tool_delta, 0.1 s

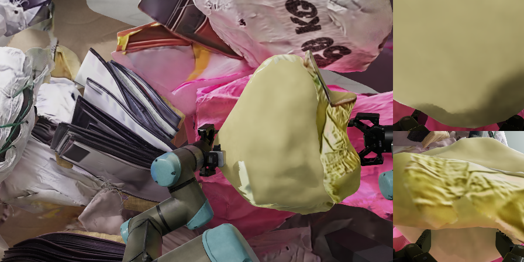R 401 1154 66, -86 51 0, -22 -38 90, 88. L 53 1243 54, 44 87 23, 4 24 -97, 88. Camera 1240, -1 100 8, 100 1 0

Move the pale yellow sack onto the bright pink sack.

R499499502500501500500 L502499504500499500500
